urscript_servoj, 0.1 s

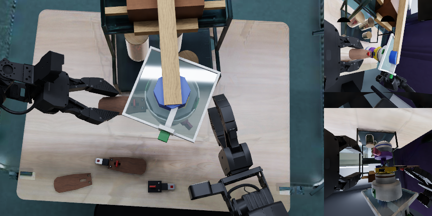R joints -4 -47 75 -128 59 57 -10, 383 -63 256, 94 32 -14, 15 -2 99, 80. L joints -25 79 -39 -113 48 17 -57, 355 178 297, 0 -80 -60, -98 -10 15, 45. Camera 167 53 1206, 20 1 -98, 6 -100 0
servoj([-0.0695, -0.8178, 1.3056, -2.2377, 1.0245, 0.9953, -0.1819]) # right
rq_move(66) # right
servoj([-0.4443, 1.3805, -0.6886, -1.9778, 0.8454, 0.2904, -0.9923]) # left
rq_move(149) # left

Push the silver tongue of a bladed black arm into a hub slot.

servoj([-0.4474, 1.3733, -0.6881, -1.9891, 0.8442, 0.3010, -0.9856]) # left
rq_move(183) # left
